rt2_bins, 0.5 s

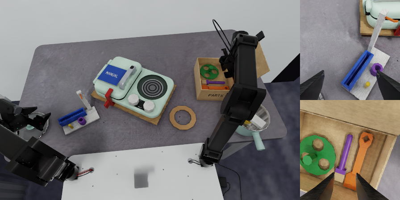R 367 -447 174, 22 -12 -97, -97 -9 -21, 29. L 222 387 199, 69 -38 -61, -48 -88 0, 71. Camera -146 -44 865, 50 -3 -87, -9 -100 -1

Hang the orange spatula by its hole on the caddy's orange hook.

0 126 139 108 136 149 111 168 128 128 128 128 128 128 46
